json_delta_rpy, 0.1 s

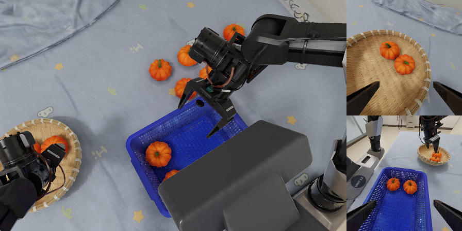R 308 -104 237, -8 56 -83, 99 15 1, 94. L 451 267 130, 50 0 -87, 33 -93 18, 90. Camera 176 46 747, 31 -20 -93, -54 -84 0

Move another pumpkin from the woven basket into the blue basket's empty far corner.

{"right": {"position": {"x": 1.0, "y": -1.0, "z": -0.5}, "rotation": {"roll": 0.0, "pitch": -0.1, "yaw": -0.1}, "grip": 1.00}, "left": {"position": {"x": 11.5, "y": 9.8, "z": -0.7}, "rotation": {"roll": 1.3, "pitch": 0.1, "yaw": 1.0}, "grip": 0.97}}
